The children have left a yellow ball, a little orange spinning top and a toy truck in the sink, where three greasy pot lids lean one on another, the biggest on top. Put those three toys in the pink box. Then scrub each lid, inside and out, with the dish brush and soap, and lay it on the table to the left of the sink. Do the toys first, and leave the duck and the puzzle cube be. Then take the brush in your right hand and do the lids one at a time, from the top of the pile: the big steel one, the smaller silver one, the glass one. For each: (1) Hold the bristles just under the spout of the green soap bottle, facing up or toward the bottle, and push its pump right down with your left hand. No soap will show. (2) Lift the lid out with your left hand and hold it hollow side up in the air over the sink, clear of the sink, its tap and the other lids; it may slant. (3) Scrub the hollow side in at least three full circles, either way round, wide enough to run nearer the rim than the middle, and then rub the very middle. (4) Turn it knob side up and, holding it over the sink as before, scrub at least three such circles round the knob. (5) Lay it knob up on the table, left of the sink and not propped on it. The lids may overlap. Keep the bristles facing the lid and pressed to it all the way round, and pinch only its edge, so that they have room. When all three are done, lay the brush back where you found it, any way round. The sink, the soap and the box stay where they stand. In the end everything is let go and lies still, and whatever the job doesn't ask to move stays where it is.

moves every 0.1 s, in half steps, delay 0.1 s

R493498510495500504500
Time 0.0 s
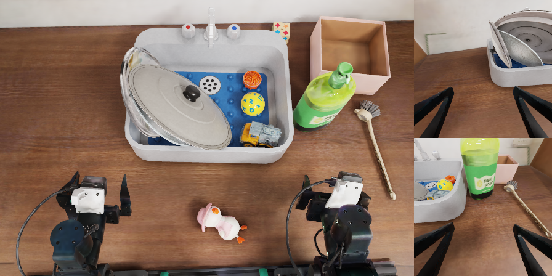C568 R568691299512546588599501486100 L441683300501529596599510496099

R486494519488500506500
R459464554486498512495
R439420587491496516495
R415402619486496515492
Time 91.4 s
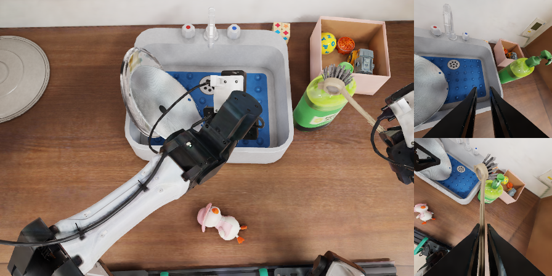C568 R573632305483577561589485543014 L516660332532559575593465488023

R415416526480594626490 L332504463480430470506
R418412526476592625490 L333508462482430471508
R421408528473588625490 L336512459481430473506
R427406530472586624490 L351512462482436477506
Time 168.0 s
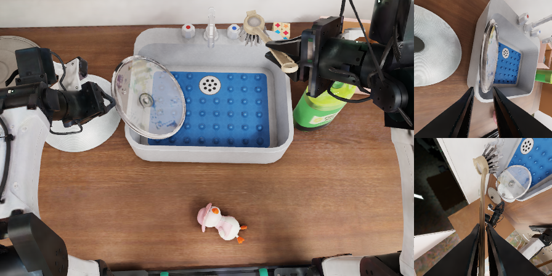C568 R522609331427546551507579439014 L443674339539582543585451516032

L490476493507498500500
L492478494507498500500
L495488494
L498498496
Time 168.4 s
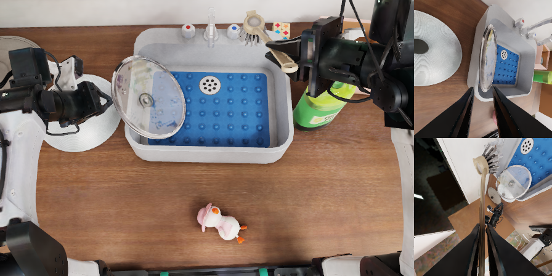C568 R522609331427546551507579439014 L442671339538580546585450516032

hold
hold
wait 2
L500508503500500497500
L502516504496500495500
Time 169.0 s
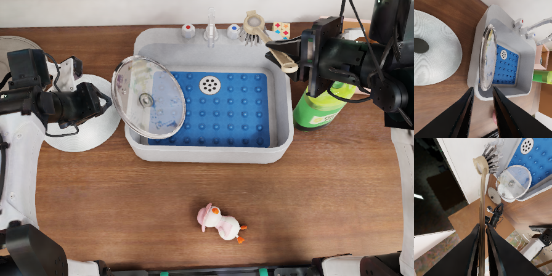C568 R522609331427546551507579439014 L442671338539580546585450516032

L507536510494498491500
L511556518494498485500
L520568520490498487500
L527570518486500489500
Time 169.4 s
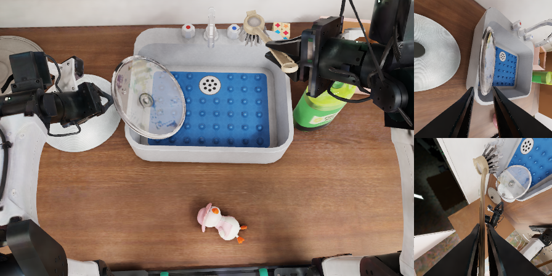C568 R522609331427546551507579439014 L443674341541577548584447514032

L530560517489500494500
L531552519491500498500
L532546514491500498500
L523546512490498500500
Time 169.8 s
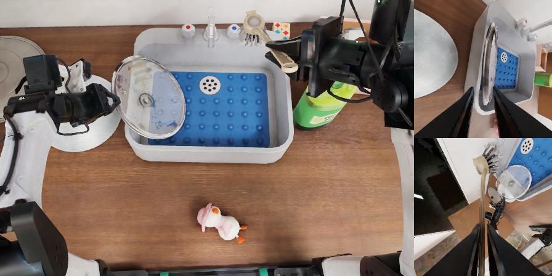C568 R522609331427546551507579439014 L445680344543577548583445514032

L517542508490498500500
L514538505489500502500
L510532503489500502468
L509528502490500500468
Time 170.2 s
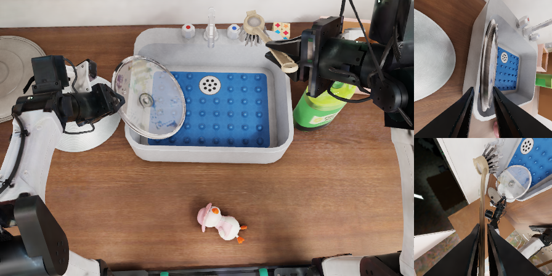C568 R522609331427546551507579439014 L447682345543577548582445514021

L509524502492498501490
L510522503493500500495
L512522501491500498495
L510522503491500498495
L510520503493500500495
L510520503493500500495
L510520503493500500495
L510522503493500500495
L510522503493498500495
L510522503493500500495
L510522503491500498495
L510520503493500500495
L510522503493500500495
L510520503493500500495
L510522503491498498495
L510520503493500500495
L510522503493500500495
L511510506493500500495
L513498510496498499495
L516472512500498500495
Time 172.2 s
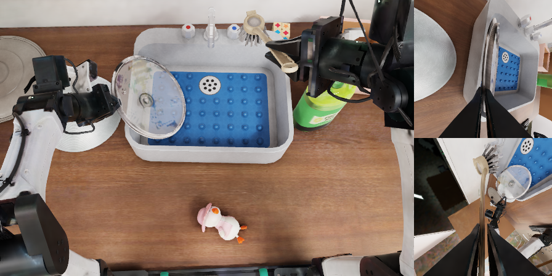C568 R522609331427546551507579439014 L447683345543577547583446514006

L520448513
L524424511503500500495
L526402512508500499495
L538384509514500485495
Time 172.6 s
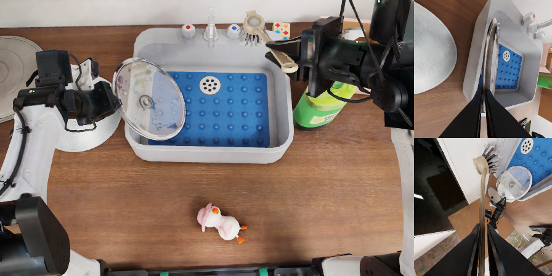C568 R522609331427546551507579439014 L448680344539581543584449519006

L547368501518498473495
L563360473513494452495
L576348449512492434495
L593338443514490422495
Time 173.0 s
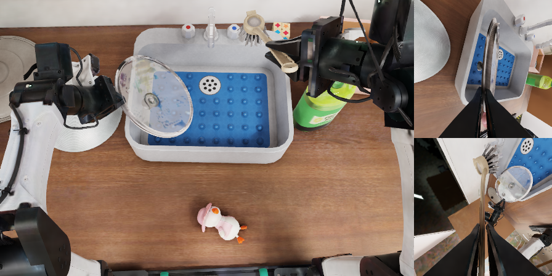C568 R522609331427546551507579439014 L452672342545578543578442524006

L605348437508488416495
L611374459504478422495
L615394474497470430495
L610406483499476442495
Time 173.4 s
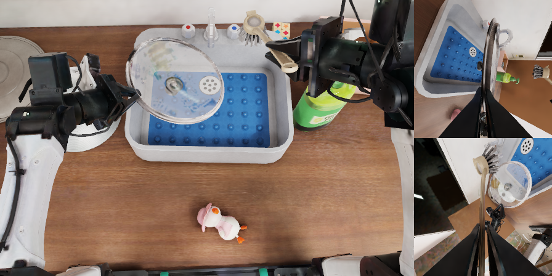C568 R522609331427546551507579439014 L466655337562557554552418525006

L596414490502480451495
L568430496510492467495
L547446498514502481495
L524454495516504489495
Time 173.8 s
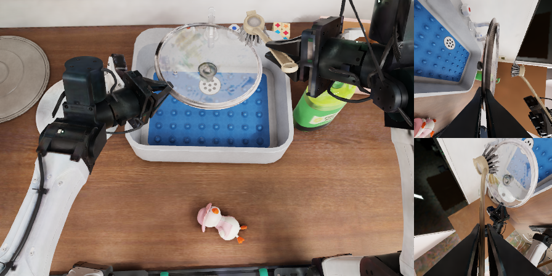C568 R522609331427546551507579439014 L482648337568542559532409527006

L512454494515504494495
L508458493512504494495
L506456495514504495495
L508456493514504495495
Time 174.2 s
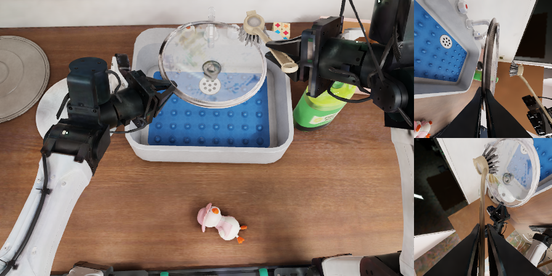C568 R522609331427546551507579439014 L483647337569541560531409527006

L505456494514504495495
L506460492511504496495
L506462492510504497495
L505464494510504497495
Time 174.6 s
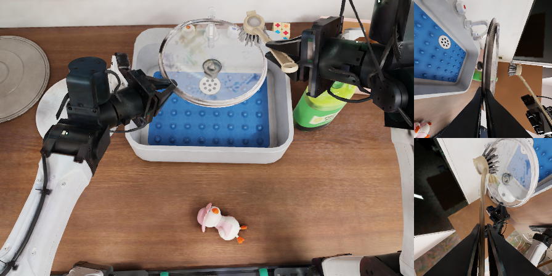C568 R522609331427546551507579439014 L484646338570539560530408525006

L504470495510502497495
L503476500507502498495
L502484501
L500492503
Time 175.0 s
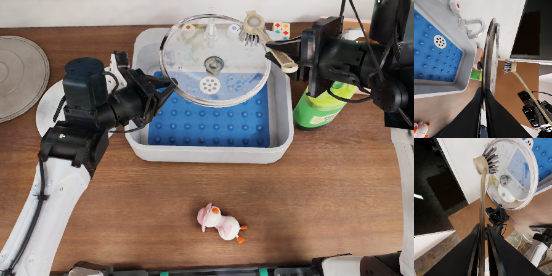C568 R522609331427546551507579439014 L484643336571536560529407521006

L499496504
L498498503
hold
hold
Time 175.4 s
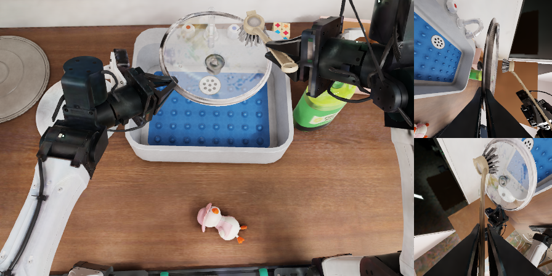C568 R522609331427546551507579439014 L484642337571535560529407520006

L499504502
L499504502
L499504502
L499504502
L499504502
L499504502
L499504502
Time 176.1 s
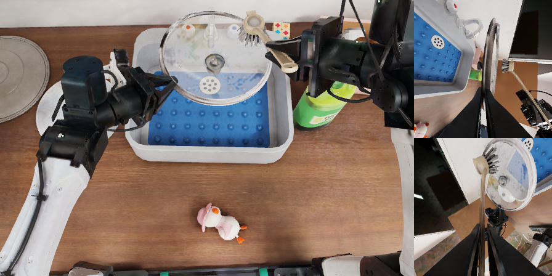C568 R522609331427546551507579439014 L484642337571535560529407520006

L499504502
R512540494502498501490 L499504502
R522578487500496503490 L499504502
R500596503496498509490 L499504502
R472580524494502515490 L499504502
R434570548488508523490
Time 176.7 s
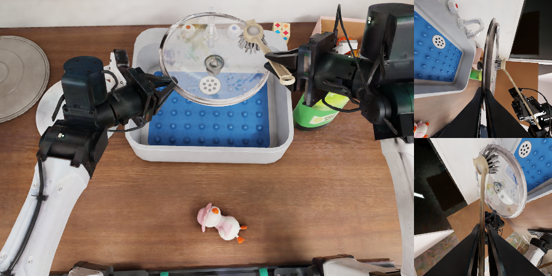C568 R522619334426542552506581442014 L484642336571536560529407521006

R407576560478512529490
R397550533477514528490
R399528504478516523490
R412510451481510516490 L504496498
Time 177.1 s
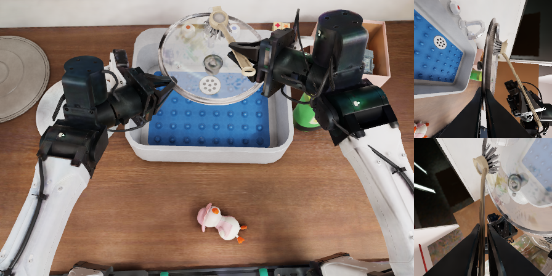C568 R506623341421530554495584446014 L484643337570537561529407523006

R427500417486506509490 L505494496
R466498389488502503490 L502494497
R490502374488498499490 L502496497
R528496381485496496490
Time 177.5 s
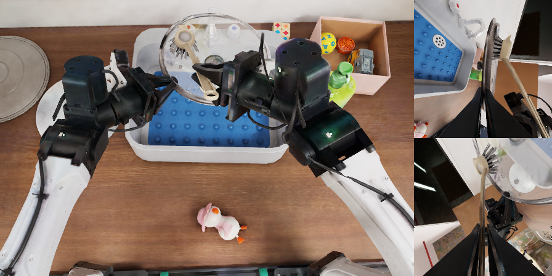C568 R493620326418528551493582443014 L484643337571536560529407522006

R547488388484492495490
R573486417484492495490
R588478436482490497490
R594496478487488490490
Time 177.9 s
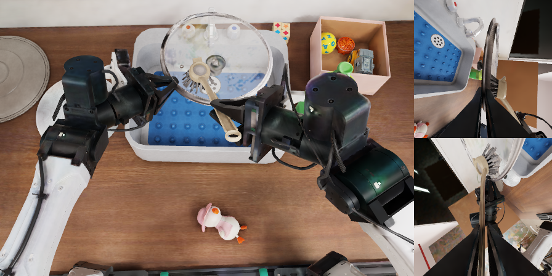C568 R502617309419535547497578437014 L485642337572536560529407521006

R592512507494484485490
R588530546503488482490 L496502502
R580540570510490480490 L496502502
R556550595510498487490
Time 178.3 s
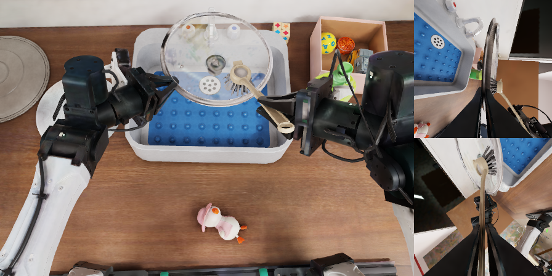C568 R520617312422544545503575434014 L485642337572536560530407520006

R537556613507504490490
R495566619500512500490
R462574617491514508490 L502500497
R430568593484518515490 L504498495
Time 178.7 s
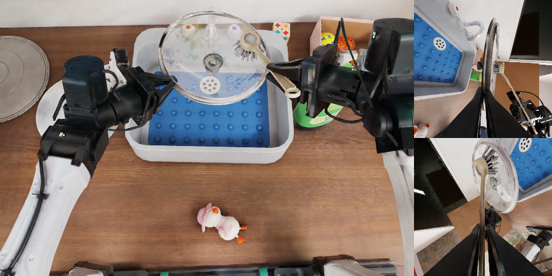C568 R523621331423540550505582443014 L484642337570536561530407521006

R409558571479518522490 L504498495
R401536528478518523490 L504498495
R401520498478516523490 L504498495
R413510449478510516490 L504498495
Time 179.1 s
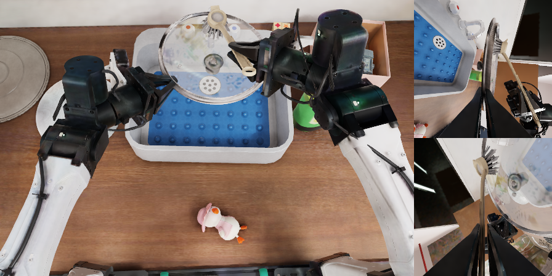C568 R506622341421529554495585447014 L484642337570536561529407522006

R430502417483506510490 L502498497
R466502389486502502490
R488506373488498499490
R526498379486496495490
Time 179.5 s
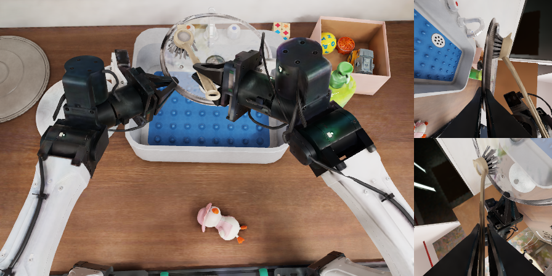C568 R493620326418528551493582444014 L485642336572536559528407522006

R547490388484492495490 L496500502
R574484418482492497490 L496500502
R587478438482490497490 L496500502
R592496477487488490490 L496500502
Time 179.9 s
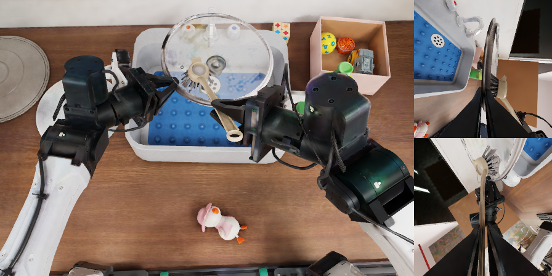C568 R503617309419536547497578437014 L485642336572536559529407520006

R591510506494484485490 L496500502
R587528544503488482490 L496500502
R580538570510490480490
R556548595510496487490
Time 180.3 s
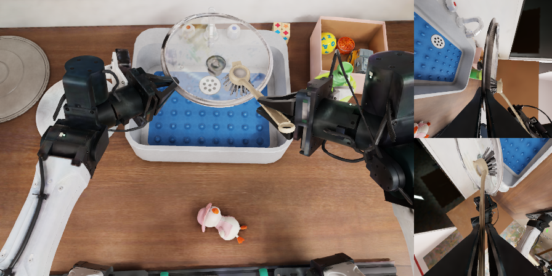C568 R520617312423544545503575433014 L485642337572536560530407520006

R537556613509504492490
R494564618502510501490
R462572614491514508490 L502498497
R428566589484516515490 L502498497
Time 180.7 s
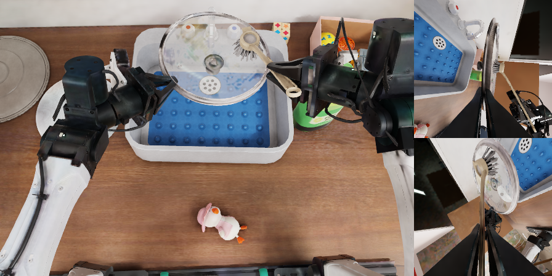C568 R524621329423541550506581442014 L484642337570536561530407521006

R409558571479518522490 L504500498
R401538531478518523490 L505500496
R400522500478518523490 L504500498
R413512449480510517490 L502500497
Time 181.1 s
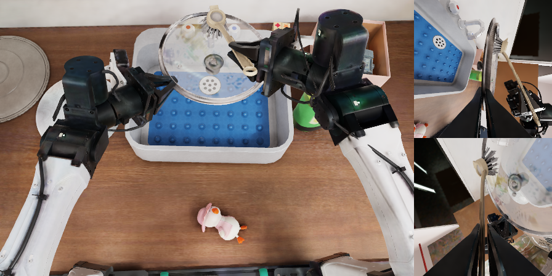C568 R506622341421529554495585447014 L484642337570536561529407522006

R430502417483506510490
R466502389486502502490
R488508373487496498490
R526500379486494495490
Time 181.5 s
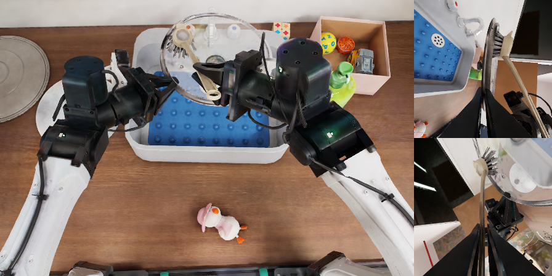C568 R493620326418527551493582444014 L485642336572536560528407522006

R547492388484492495490 L498504503
R571486416481492496490 L498504503
R587478435481490496490 L496504505
R594496476484488491490 L496504505
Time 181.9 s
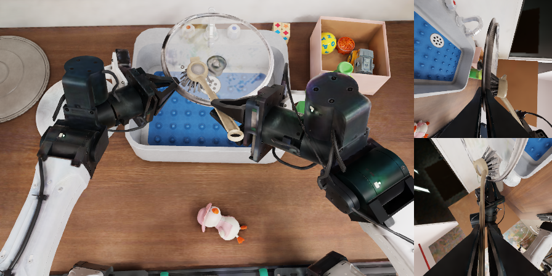C568 R503617309419535548497578437014 L485642336572535559529407520006

R591512506492484487490 L496504505
R586530545503488482490 L496504505
R580540570510490480490 L496504505
R555550597511496486490 L498502503
